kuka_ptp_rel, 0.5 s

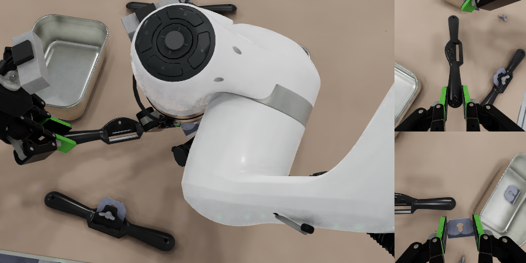R joints 62 2 -13 -131 -34 146 43, 422 -1 94, 43 2 -90, 50 -84 21, 43. L joints -74 -44 66 -167 39 168 21, 369 179 79, 24 -53 -81, -90 -43 2, 26. Camera -35 -59 752, 54 5 -84, 10 -99 0

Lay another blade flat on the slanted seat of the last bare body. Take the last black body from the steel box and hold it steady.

R: PTP_REL {A1 5.26, A2 0.63, A3 4.94, A4 -0.85, A5 -21.43, A6 -4.34, A7 50.29}
R: GRIP(25.2)
L: PTP_REL {A1 -15.17, A2 -12.61, A3 20.88, A4 4.10, A5 2.95, A6 -3.79, A7 24.29}
L: GRIP(7.8)
